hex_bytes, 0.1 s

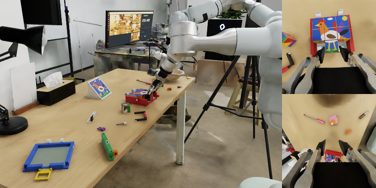R 126 343 1461, -30 95 5, 85 29 -43, 47. L 49 448 1233, -43 87 23, 46 0 89, 47. Camera 484, 0 33 94, 100 0 0

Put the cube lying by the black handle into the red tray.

80080080080080080086080F7FC7E780080080080B
